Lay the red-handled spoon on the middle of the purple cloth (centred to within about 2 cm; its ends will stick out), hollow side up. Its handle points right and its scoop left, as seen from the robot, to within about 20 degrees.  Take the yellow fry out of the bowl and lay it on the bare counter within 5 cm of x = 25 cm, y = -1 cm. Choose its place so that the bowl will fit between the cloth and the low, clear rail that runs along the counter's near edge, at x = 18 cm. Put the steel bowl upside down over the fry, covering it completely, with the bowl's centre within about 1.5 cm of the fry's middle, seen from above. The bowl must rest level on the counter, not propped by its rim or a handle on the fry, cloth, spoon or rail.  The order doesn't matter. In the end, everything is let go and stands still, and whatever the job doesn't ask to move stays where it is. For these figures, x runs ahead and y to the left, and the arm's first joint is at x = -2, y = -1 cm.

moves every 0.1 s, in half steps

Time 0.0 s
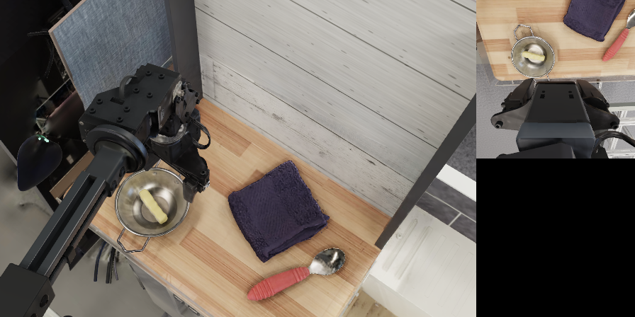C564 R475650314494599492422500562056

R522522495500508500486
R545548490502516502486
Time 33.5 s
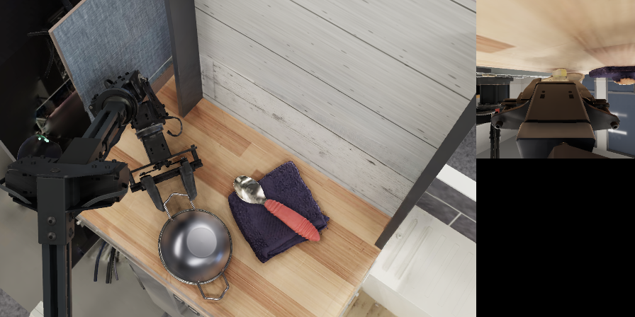C564 R475682319534539415407499463036

R497522504
R497516504
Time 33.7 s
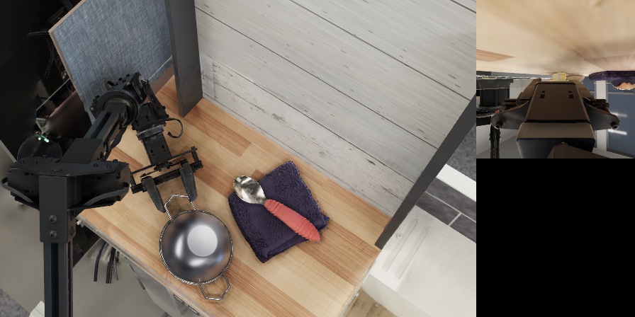C564 R475683319534539415407499463036

R497510504
R497508504
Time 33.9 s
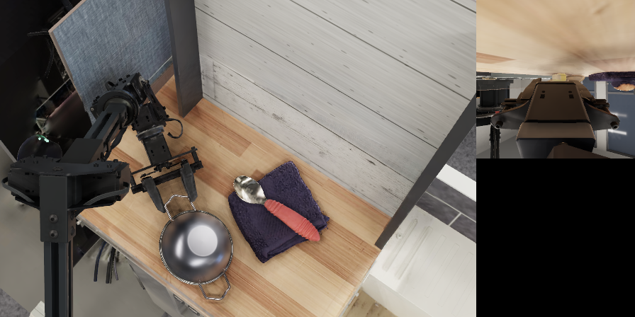C564 R475683319534539415407499463036

R496508502
R496508502
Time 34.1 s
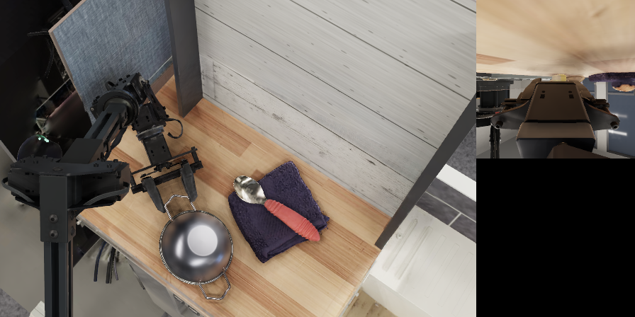C564 R475684319534540415407499463036

R498506502
R498504502
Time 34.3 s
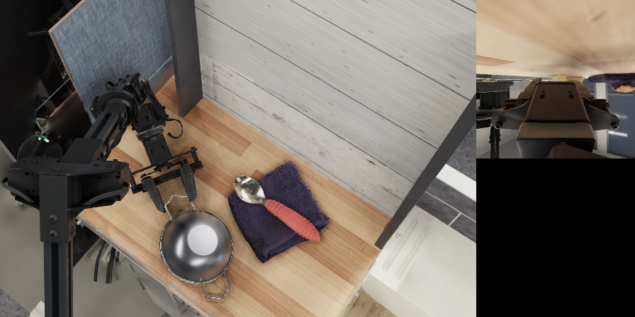C564 R475684319534541415407500463036

hold
hold
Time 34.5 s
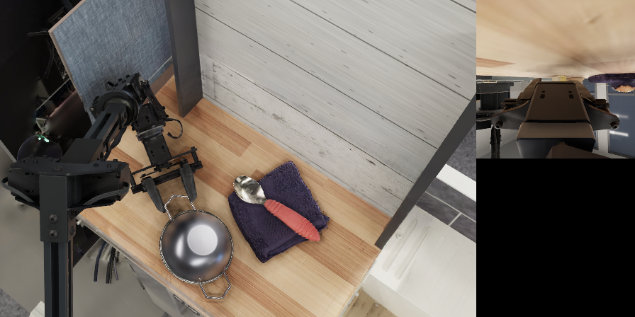C564 R475684319534541415407501463036

R498502500500500500514
R500500500502500500511
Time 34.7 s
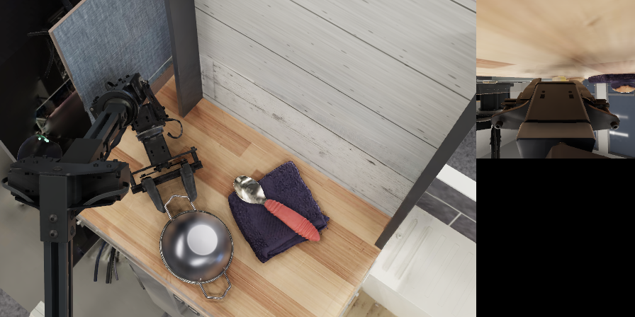C564 R475685320534542416407501463041

R500500500500500500509
R500496498
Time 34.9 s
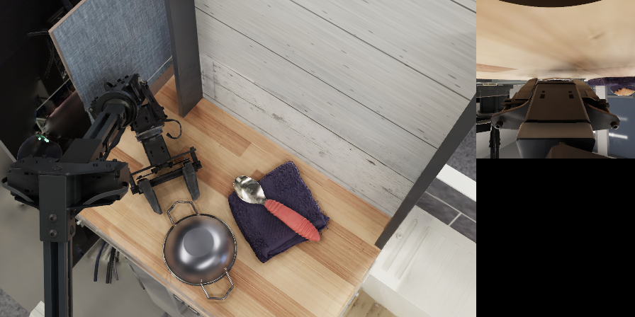C564 R475685320534543416407501462046

R500496498
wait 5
R504472498505500505500
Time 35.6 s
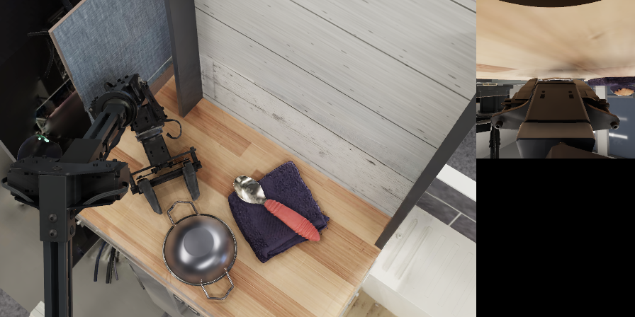C564 R475685320534543416407501462046

R507444495507500509500
R505426495520500512500
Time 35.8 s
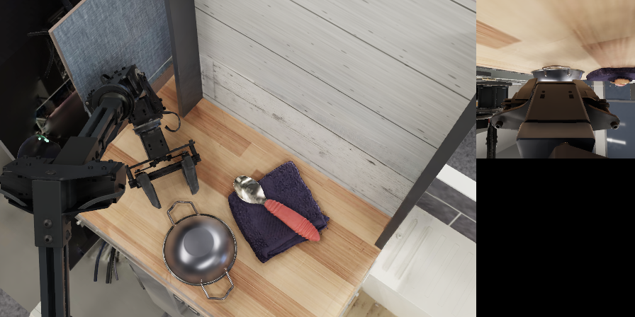C564 R474680320534547419408499461046

R503420496530502512500
R503430496528502513500
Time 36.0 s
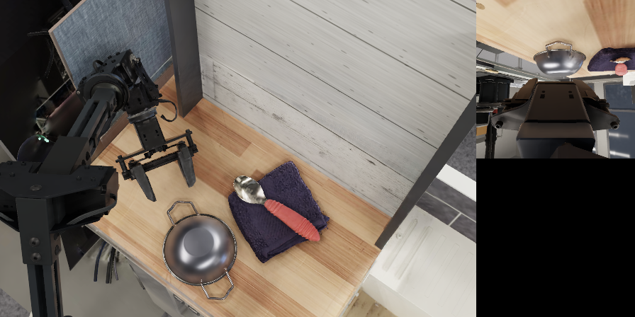C564 R474672320531556423408498461046

R506444497526502511500
R506470497515502506500
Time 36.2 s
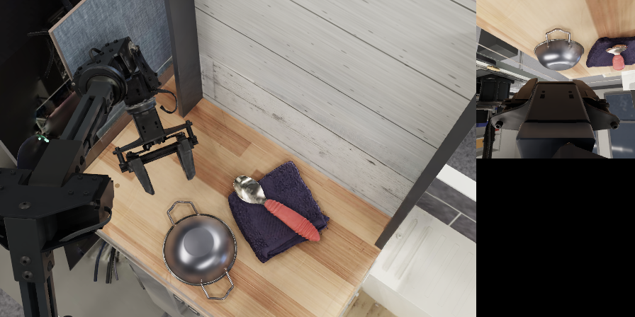C564 R474667320529562428408499461046

R503490496
R503500496
